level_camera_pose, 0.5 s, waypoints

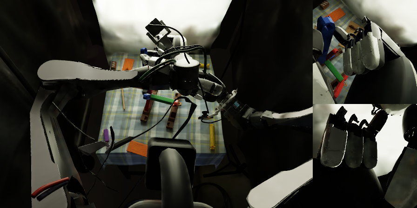R 130 522 400, -37 -92 15, 49 -33 -81, 26, tips 45 98 67, 46 46 72, 24 75 6, 38 73 -9, 50 73 -26. L -30 486 466, -71 69 15, 47 30 83, 18, tips 38 -94 71, 39 -49 73, 23 -73 11, 38 -73 -4, 48 -73 -18. Camera 755, 1 86 50, 100 -1 0
R532631350463408515549467419026t500500500i500500500m500500500r500500500l500500500 L492622366429569515547530583018t500500500i500500500m500500500r500500500l500500500

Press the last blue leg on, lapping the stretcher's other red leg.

R533629349475408530551461423031i500501500 L507619367431570517549528582000
